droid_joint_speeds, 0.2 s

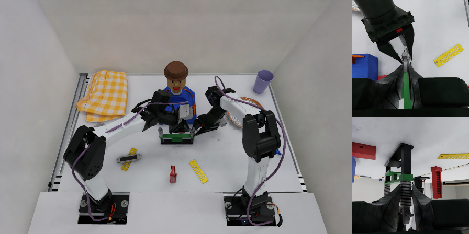R joints 19 114 87 -66 -29 79, 300 -83 87, -22 45 -86, -88 -48 -3, 20. L joints -37 101 71 -12 45 34, 294 -49 143, -1 -88 -48, -100 1 -1, 12. Camera -139 -17 935, 53 2 -85, 1 -100 -2

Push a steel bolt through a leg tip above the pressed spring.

[-0.02, -0.09, -0.14, 0.14, -0.04, 0.17, 1.00, 0.08, -0.04, -0.04, -0.05, 0.06, 0.07, 1.00]
